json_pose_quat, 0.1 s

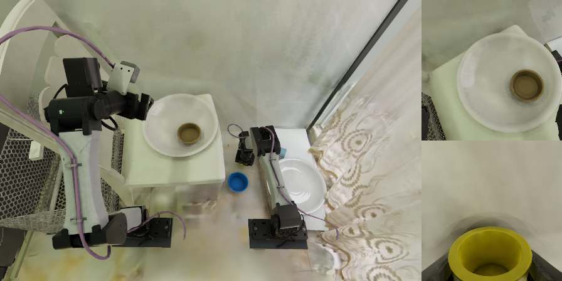R 424 -198 19, 6 -4 -100, -27 -96 2, 46. L 291 224 748, 71 -27 -65, -35 -94 0, 90. Camera -132 20 1257, 49 -2 -87, 1 -100 2
{"right": {"position": [0.424, -0.198, 0.019], "rotation": [0.016, 0.990, -0.137, 0.031], "gripper": 0.046}, "left": {"position": [0.291, 0.224, 0.748], "rotation": [0.076, 0.894, -0.160, 0.413], "gripper": 0.090}}

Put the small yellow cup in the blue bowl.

{"right": {"position": [0.444, -0.188, 0.078], "rotation": [0.001, 0.990, -0.116, 0.085], "gripper": 0.034}, "left": {"rotation": [0.076, 0.893, -0.160, 0.413]}}
